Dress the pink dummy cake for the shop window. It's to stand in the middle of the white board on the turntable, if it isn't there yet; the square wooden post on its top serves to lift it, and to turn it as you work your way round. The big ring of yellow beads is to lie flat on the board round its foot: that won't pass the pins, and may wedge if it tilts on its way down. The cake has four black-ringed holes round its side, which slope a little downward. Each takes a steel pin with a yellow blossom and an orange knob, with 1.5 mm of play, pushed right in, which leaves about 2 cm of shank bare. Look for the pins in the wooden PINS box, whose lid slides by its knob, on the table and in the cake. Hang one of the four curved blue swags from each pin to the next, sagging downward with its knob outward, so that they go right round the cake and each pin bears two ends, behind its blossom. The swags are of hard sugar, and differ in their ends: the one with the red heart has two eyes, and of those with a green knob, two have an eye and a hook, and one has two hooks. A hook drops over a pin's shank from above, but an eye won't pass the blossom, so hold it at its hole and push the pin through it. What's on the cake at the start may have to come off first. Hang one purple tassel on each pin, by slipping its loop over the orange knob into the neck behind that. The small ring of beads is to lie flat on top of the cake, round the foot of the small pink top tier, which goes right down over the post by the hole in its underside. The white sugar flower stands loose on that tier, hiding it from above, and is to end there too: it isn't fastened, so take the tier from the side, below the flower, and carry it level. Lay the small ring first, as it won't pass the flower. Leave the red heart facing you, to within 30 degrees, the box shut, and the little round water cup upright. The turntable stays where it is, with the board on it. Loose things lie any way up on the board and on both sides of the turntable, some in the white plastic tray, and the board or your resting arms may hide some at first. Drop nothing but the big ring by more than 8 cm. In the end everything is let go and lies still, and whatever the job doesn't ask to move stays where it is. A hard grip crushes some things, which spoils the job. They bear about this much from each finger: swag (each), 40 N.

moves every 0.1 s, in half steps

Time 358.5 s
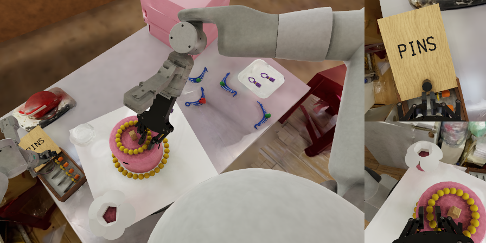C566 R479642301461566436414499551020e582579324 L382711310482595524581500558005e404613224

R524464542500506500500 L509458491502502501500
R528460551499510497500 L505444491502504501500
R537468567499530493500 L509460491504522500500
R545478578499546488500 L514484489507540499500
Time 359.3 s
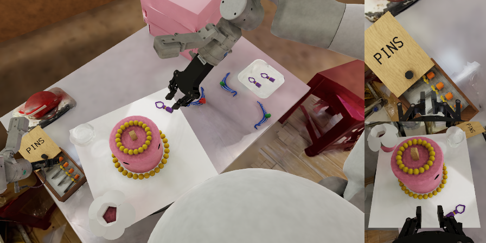C566 R496639329443574464456509589034e604578316 L389704306499592538599497511015e401610211

R555572563498554486516 L520510479505550498512
R555586560499554484500 L518508482507550499500
R555598555498552483500e547556488 L513510480506548501500
R555602555498550486500e538562493 L516510479506550501500
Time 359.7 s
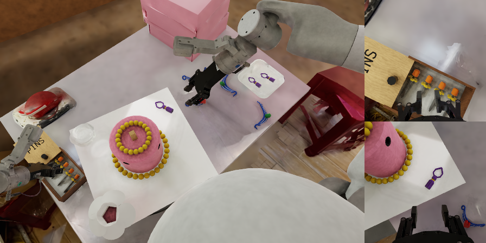C566 R507657343442581489495511599043e613586313 L394706303514590541596497472022e401609209

R551610554498550487500 L516510481507550499500
R548610552498548486500 L518510482507550499500e500514504
R546614551499546484500 L516510486506546501500e501516507
R544616550499544484500 L517508489505540498500
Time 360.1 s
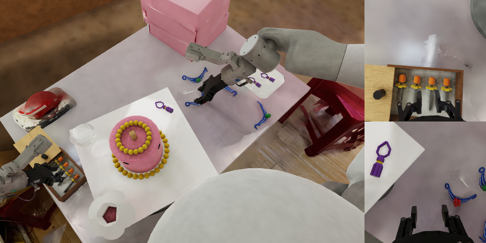C566 R515676355448585508528509596043e616593314 L397708300527588538582500442022e401610210

R543618552500544487500e484542519 L513506493503528499500
R541618551500544487500e476548524 L506508492502516501500
R537610542498538486500 L505506494500508500500
R531598536499532488500 L503504495
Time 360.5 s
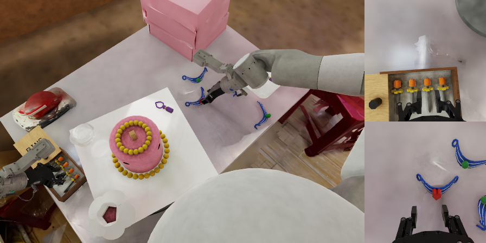C566 R524700368463589525560503580043e610601318 L399708299533588536573501431022e401611212

R520568526500524491500
R515548515499516493500
R503522506501506498500
R501508498
